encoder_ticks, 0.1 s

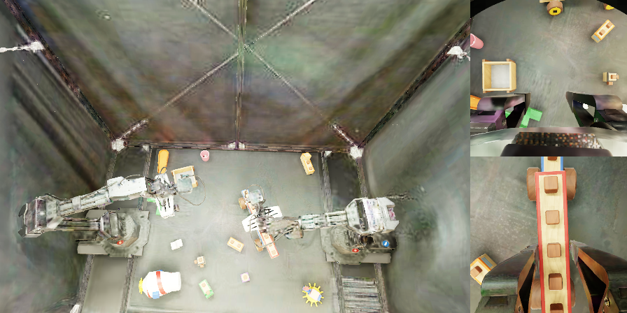R joints 2 3 21 -28 60 81, 67 -85 120, 40 14 -90, 41 -91 5, 31. L joints 18 -31 32 0 71 2, 84 227 229, 10 -29 -95, -96 -29 -2, 51. Camera -219 11 1244, 44 0 -90, 3 -100 2
2073,2084,2290,1731,2731,2969,31,2257,1690,2410,2048,2858,2071,51

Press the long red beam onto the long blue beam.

2101,2076,2329,1680,2709,3062,0,2257,1691,2410,2048,2858,2071,52
